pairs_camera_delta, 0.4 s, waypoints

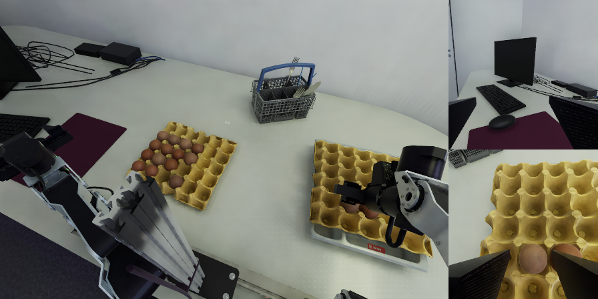R 336 118 523, 14 16 98, 96 23 -17, 49. L -514 -29 534, -76 -50 41, 65 -61 45, 88. Camera 627, 0 -62 -79

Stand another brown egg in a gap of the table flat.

R: position x=+2 y=+26 z=+26 rotation rx=+0.0 ry=+0.6 rz=+0.8 grip=-1 | L: rotation rx=+0.0 ry=-0.1 rz=+0.1
